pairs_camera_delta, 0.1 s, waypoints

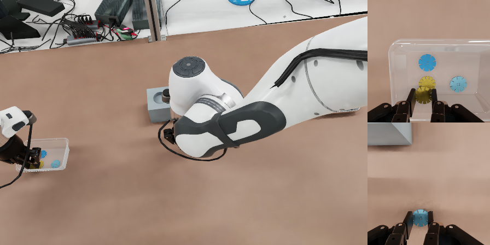R 7 70 850, -1 54 84, 99 -11 8, 28. L -482 132 843, 6 53 85, 100 -5 -4, 28. Camera 799, -4 -52 -85

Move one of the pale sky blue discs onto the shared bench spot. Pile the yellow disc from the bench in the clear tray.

R: position x=-5 y=+1 z=+18 rotation rx=+1.0 ry=+1.9 rz=-0.1 grip=+1 | L: position x=+5 y=-10 z=+13 rotation rx=+0.7 ry=-0.6 rz=+0.5 grip=-19
